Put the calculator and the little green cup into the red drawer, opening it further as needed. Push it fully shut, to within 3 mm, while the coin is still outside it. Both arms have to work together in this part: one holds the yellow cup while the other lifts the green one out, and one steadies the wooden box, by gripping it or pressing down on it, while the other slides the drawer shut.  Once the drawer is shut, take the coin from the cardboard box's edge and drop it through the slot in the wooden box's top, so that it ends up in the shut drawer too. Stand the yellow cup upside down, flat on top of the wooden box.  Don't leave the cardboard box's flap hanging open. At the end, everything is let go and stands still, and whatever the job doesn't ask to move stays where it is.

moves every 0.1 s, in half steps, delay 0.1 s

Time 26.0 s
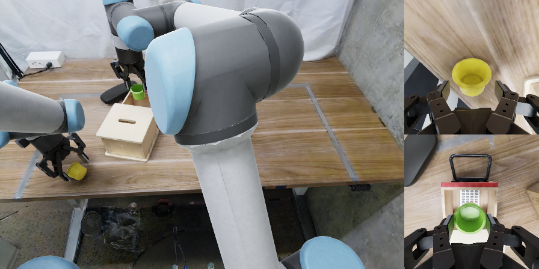C549 R446644427500600500598500481047 L405675364538590481544500590066

hold
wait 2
R500518500 L500488500
R500534500 L500478500
R500564498 L500452502
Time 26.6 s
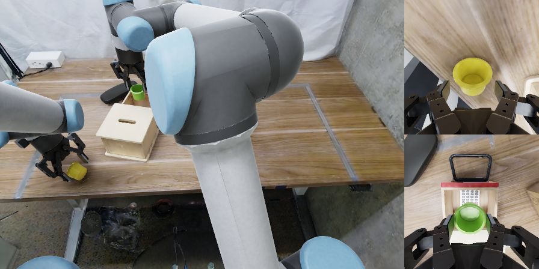C549 R446646427500600500598500481047 L405674364539590481544500590066

R500580498 L500434502
R500580498 L500436504
R502568500 L500452502
R502544498 L500476504
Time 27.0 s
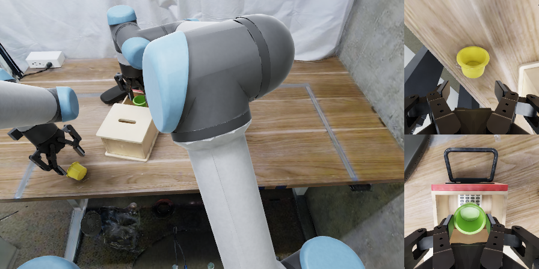C549 R446658427500600500598500481047 L405665364539590481544500590066

R502530498 L500486504
R502512498 L500494504
R502506500 L500494502
R502502500500500500514 L500496502
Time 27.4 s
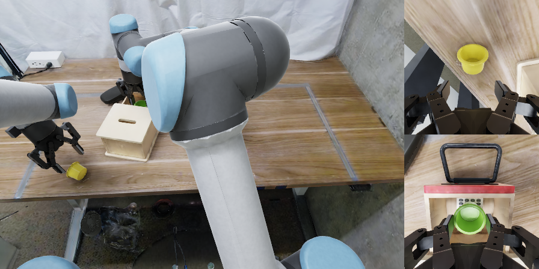C549 R446663427500600500598500481047 L405663364539590481544500590066

R502502500500500500507
R502502500500500500507
hold
hold
